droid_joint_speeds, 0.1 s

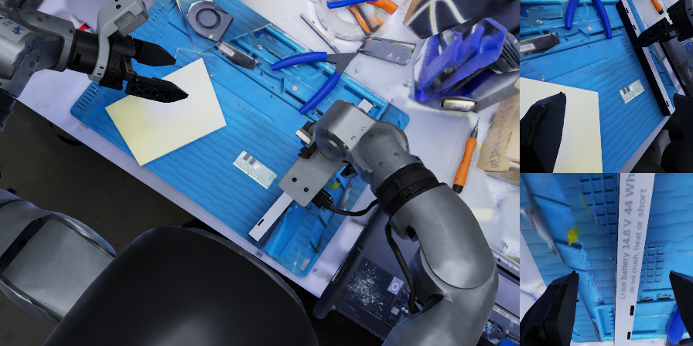R joints -81 -18 85 29 -22 -19 65, 275 3 39, 4 0 -100, 12 99 0, 66. L joints 5 70 19 0 -55 52 -60, 231 231 131, 41 -73 -54, -48 -68 56, 78. Camera 104 9 752, 13 9 -99, 55 -83 0

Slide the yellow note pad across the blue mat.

[0.11, -0.58, -0.22, -0.61, 0.17, 0.24, 0.02, 0.00, -0.24, 0.21, -0.34, -0.15, 0.21, -0.02, 0.01, 0.00]
